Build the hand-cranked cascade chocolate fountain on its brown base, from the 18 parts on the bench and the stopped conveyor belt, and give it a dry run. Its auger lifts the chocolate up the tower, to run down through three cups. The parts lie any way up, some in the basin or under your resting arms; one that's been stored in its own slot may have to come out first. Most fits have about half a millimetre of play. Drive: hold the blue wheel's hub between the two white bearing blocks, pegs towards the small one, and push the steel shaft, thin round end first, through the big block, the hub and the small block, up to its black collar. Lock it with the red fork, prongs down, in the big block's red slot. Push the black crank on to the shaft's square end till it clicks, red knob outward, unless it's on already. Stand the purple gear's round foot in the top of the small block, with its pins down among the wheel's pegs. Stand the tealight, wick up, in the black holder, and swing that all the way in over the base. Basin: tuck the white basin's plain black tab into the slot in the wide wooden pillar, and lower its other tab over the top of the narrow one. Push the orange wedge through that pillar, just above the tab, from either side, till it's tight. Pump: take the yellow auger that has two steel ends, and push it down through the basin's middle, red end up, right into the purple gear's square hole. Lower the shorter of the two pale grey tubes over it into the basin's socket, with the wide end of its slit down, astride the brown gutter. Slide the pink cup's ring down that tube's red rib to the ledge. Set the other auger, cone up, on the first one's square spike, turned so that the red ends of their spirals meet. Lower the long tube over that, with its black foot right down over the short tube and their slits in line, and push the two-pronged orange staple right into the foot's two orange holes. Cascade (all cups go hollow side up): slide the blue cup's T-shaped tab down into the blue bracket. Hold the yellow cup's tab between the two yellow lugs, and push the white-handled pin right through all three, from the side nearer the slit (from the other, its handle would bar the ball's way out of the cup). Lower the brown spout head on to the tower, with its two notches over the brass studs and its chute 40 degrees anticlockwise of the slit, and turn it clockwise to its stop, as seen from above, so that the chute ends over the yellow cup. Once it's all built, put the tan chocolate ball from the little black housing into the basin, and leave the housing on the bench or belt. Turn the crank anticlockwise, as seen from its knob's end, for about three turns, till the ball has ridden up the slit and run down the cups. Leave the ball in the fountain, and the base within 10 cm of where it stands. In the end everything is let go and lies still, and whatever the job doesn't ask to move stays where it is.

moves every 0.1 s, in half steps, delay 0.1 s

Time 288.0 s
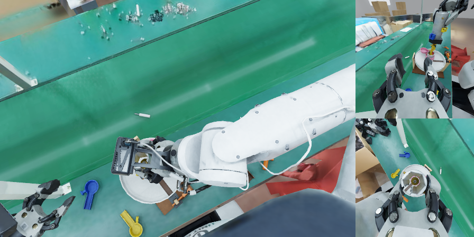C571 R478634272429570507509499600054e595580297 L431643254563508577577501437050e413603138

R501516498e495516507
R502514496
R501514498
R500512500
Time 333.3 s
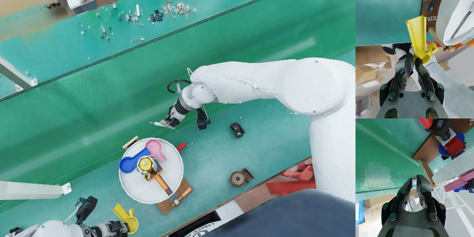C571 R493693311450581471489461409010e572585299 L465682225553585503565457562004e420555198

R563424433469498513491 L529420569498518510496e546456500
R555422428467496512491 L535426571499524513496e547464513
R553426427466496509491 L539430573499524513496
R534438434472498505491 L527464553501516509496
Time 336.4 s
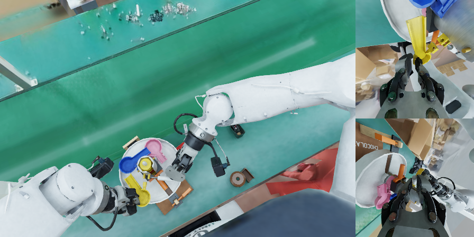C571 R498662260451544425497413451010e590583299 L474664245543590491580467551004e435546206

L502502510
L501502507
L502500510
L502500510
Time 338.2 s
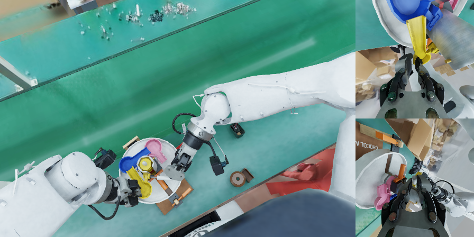C571 R497663261452543424499412452010e589585299 L475665250543590490580467550004e436547209

R491500501
R491500501
R491500501
R491500501
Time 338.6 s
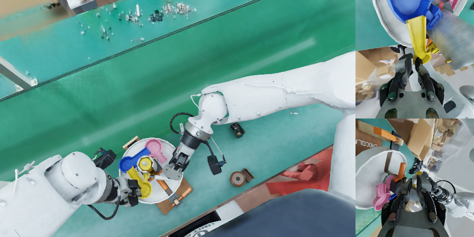C571 R496663261452543423499412452010e587585299 L475665250543590490580467550004e436547209

R491500501
R489498500
R500500500
R500500500
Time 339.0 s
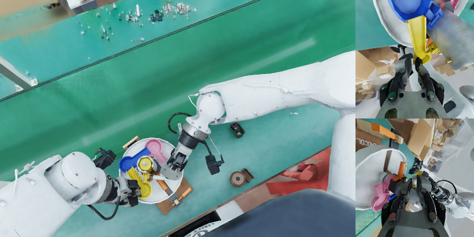C571 R494663261452543423499413452010e586585299 L475665250543590490580468550004e436547209

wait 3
L502498501
R498500499499502497491
R494500499
R492500499
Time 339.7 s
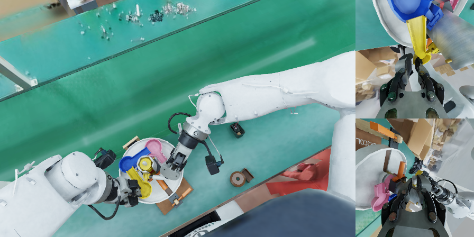C571 R494663261452543424498412452010e586585299 L475665250543590490580468550004e436547209

R491500501
R491500501
R488500502
R488500502
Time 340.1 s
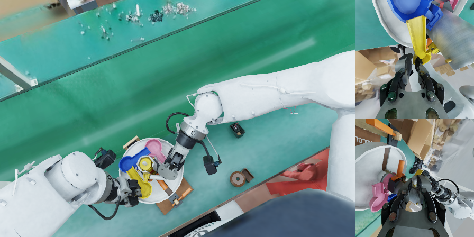C571 R492663261452543424498412452010e584585300 L475665250543590490580468550004e436547209

R494500499
hold
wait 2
R497500501500500500516 L500498500500502500516
R498500499500500500516 L500498500500502500516
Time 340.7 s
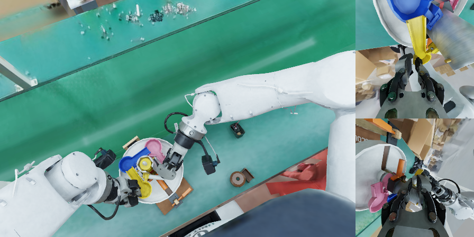C571 R491663261452543423498412452011e583585300 L475665250542590490580468550005e436547209

R498500499500500500512 L500500500502500501513
hold
hold
hold
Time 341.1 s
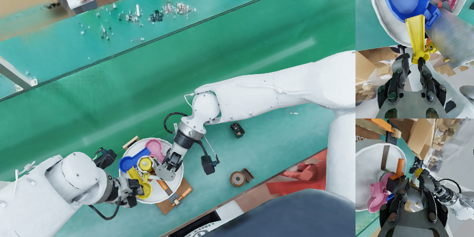C571 R491663261452543424498412452024e583585300 L475664250542590490581467549019e436546209

hold
R514488519 L487480501
R526478537 L476458505
R537482551501506494500 L470448515508502501500
R548492546502512486500 L468448519516504503500
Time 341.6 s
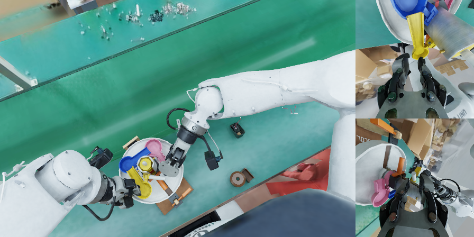C571 R494660265453543423497412453024e586584299 L473659250543590491581467549019e436545205

R553512529501518477508 L476464520527506503500
R553524509499520471508 L485482520533508503500e470498442
R553532499498520469509 L491492516536510502500e465508444
R553534499498522469505e540490489 L495492517537512500500
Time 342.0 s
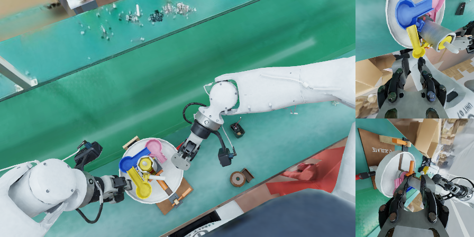C571 R504664270452552429475415454032e594581297 L468653255540591507584460537019e433543194

R553534499498522469508e538492488 L492492514535510500500
R553534499497522471506 L488494512534508501500
R551534498498522469508 L486494507536508502500
R553534499498522469506 L485494505536508502500
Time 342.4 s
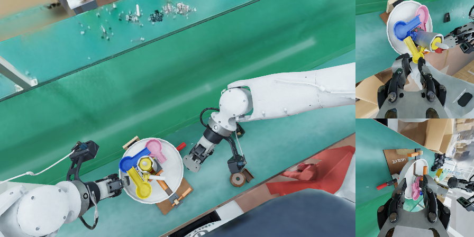C571 R515672270455562436449423462041e600578295 L466652259540587528587454518019e427545184

R551532498498520469508 L482494501535506500500e466528438
R551534498498522469506 L479494498535506500500e465534435
R551534498498522469508 L480492496535506500500
R554534497496522468506 L478492495535504500500
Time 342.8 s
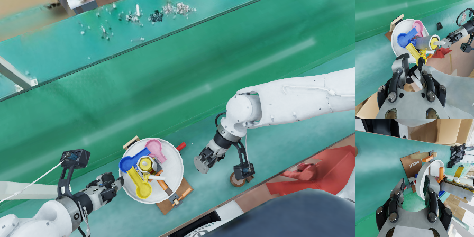C571 R525679270461571442427437473050e603575293 L462651259542577548588453499019e422550172

R553534499498520469508 L473494493535504500500
R551536498498520469505 L472494490535504500500
R551536498498522469507e507504499 L471494487538502499500
R554536497499522467505e506506501 L469494485536502498500
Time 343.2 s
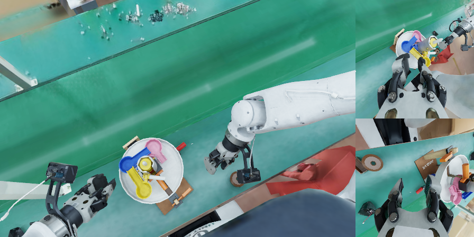C571 R537688270471580447410459488060e603574292 L457648258544559568588457480019e418556160

R553534494496522468508 L468496484533504499500
R551536493496520468506 L463496489534504501500
R552538496498520469508 L459496489536504502500
R552536496498520469506 L459496489534504501500
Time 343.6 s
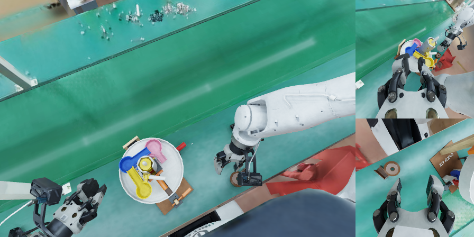C571 R546695269480584449402478502068e602575293 L452647256547542578587464466019e416562154

R554536495497522466509 L456496490533506503500
R554538497497522466506 L454496491533508505500
R550540495497520471508 L452496495530510506500
R544540493498516475506 L456496496527510509500
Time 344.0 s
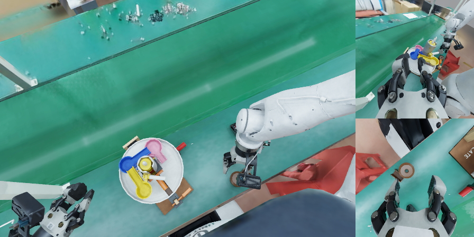C571 R556702269492586450402502518078e599578295 L444645254552523582585477453019e413570151

R534530493500512480500 L464496498518508508500
R521528492500506489500 L470498500515508506500
R510526491498504495500 L471498501515508506500
R507524490 L473496502512506507500e491516505
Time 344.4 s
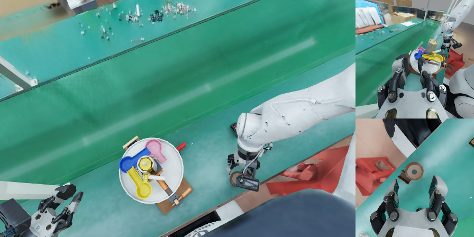C571 R562709267499586450404513525082e597582297 L437644254558513580582489443019e410577150

R503520493 L478496501510506507500e493510506
R503516493501500498500 L485500500507506505500
R501510498 L488502502
Re506508501 L488500502506502502500
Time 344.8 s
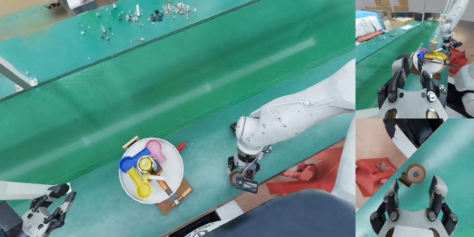C571 R563712266500586450404515525082e596585298 L434643254560511579580495440019e409580150

Re509504499 L487500499507504503500
L485500500507504505500
L485498500507504505500
L491498501
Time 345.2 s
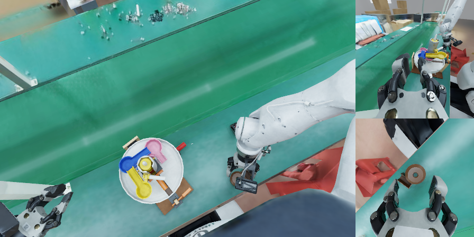C571 R562713266500586450404515525082e597586298 L432643254562508578578500437019e409582150

L495500502
hold
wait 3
R501512494500496500500
R501524487500492500500
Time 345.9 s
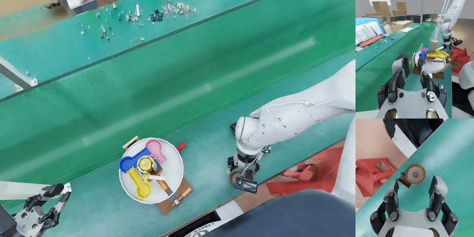C571 R562713266500587450404514525082e596586298 L431643254563508577578501437019e408583150

R501522487498490499500
R500518489
R499516491
R499514491
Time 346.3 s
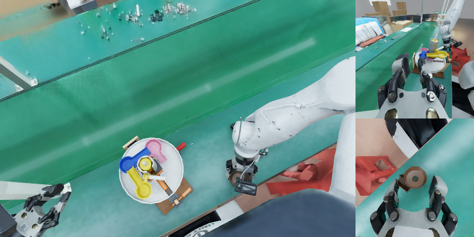C571 R563718264502586450403515520082e593590300 L431643254563508577578501437019e408583150

R499512493
R499512493
R501514494
R501510494
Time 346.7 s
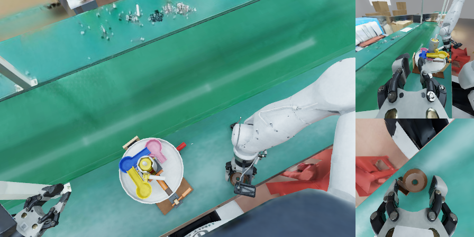C571 R563720263502586450403515520082e593592300 L431643254563508577578501437019e408583150

R499506497500500500460
R498502499500500500460
R498500499500500500460
R500500500500500500460
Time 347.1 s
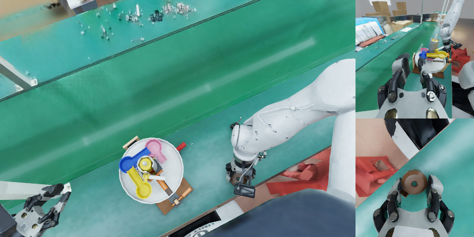C571 R563721262502586450403515520065e592593301 L431643254563508577578501437019e408583150

R500500500500500500460
R500500500500500500460
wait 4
R500476500
R500450500
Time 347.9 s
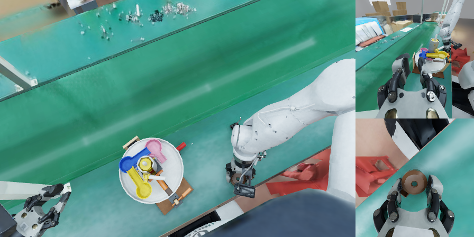C571 R563720262503586450403515520065e593590300 L431643254563508577578501437019e408583150

R478422506503510499490
R459408515505518498490
R437406525509524499490
R424412531509528499490
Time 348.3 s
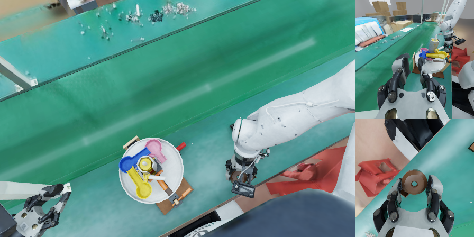C571 R558705264500587451406517530065e596580296 L431643254563508577578501437019e408583150

R420414529511528500490
R418414528511526500490
R422412521509524504490
R422412519509522504490
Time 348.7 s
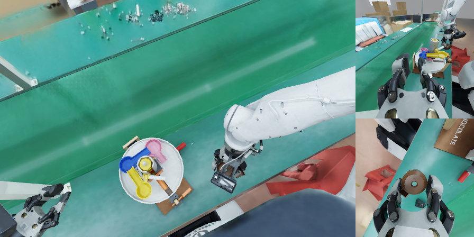C571 R542688269490590457415515551065e594567290 L431643254563508577578501437019e408583150

R425412514508520506490
R425410514510518507490
R425410512510518507490
R424410509510516507490
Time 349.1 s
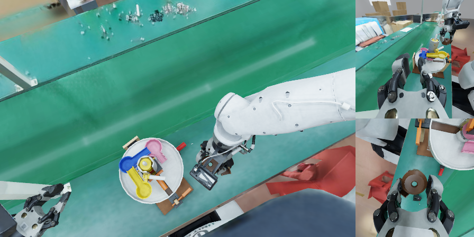C571 R524668272479591465425508566065e590553279 L431643254563508577578501437019e408583150

R422412510509516508490
R421414508509518508490
R417418506508518508490
R414422503507518505490e470474457
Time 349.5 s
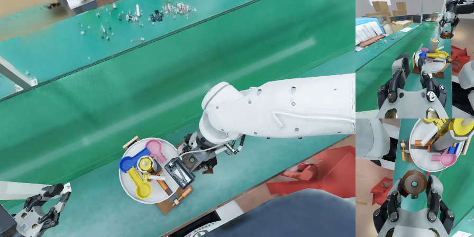C571 R510653273471591472434502575065e584544269 L431643254563508577578501437019e408583150

R407430500505518504490e463484469
R401436493502516505490
R416456493501514503490
R439472496502510501490
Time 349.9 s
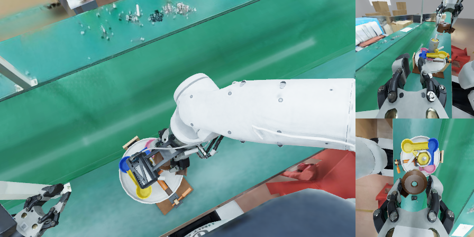C571 R491640273465591477445500584065e576540262 L431643254563508577578501437019e408583150

R456482496500506500490e484508513
R463484495499504502490e494512524
R469488491497504503490
R478492495
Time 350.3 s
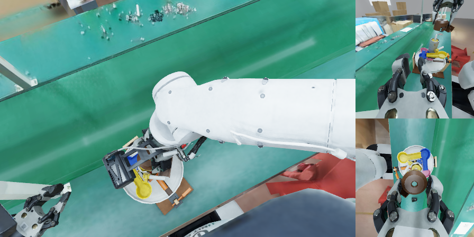C571 R482636272463591480450499587065e571541262 L431643254563508577578501437019e408583150

R486502496500502500490
R491510496
R492512494e498512521
R491512496498502499490e499512523
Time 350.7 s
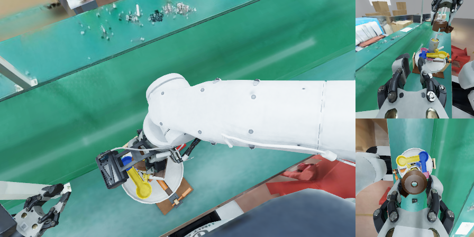C571 R480637272463591481452499587065e569542262 L431643254563508577578501437019e408583150

R489510495
R491510496
R495506496
R497502497
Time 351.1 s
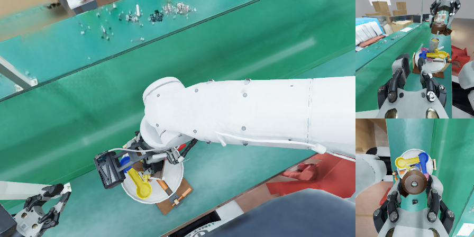C571 R478639272463591480453500588065e568543265 L431643254563508577578501437019e408583150

hold
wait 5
R502504496501502503490
R503508493502504505490
R508512492
